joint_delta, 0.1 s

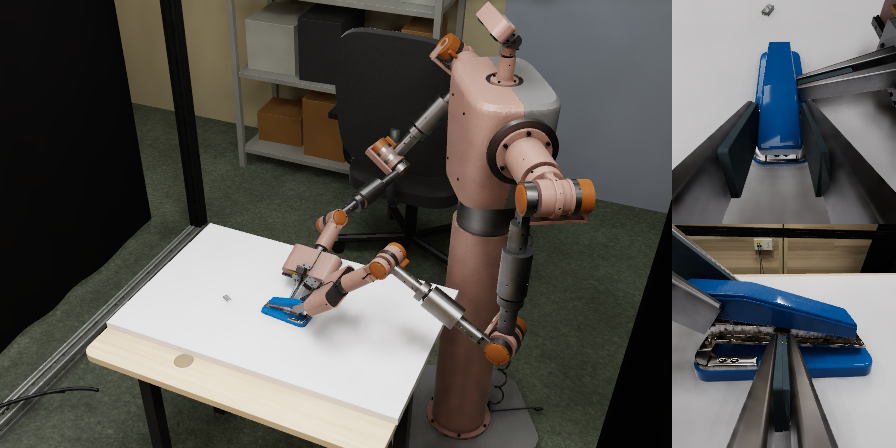R joints 131 -92 -143 -54 73 20 -46, 544 125 26, 51 79 -35, 84 -55 0, 0. L joints -91 -84 127 -116 -2 66 -6, 521 175 52, 61 -41 -67, -55 -83 1, 26. Camera 586 1622 1294, -9 -82 -56, -99 11 0

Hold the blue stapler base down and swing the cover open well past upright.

R500500498501505498497500 L500500500500500501500493
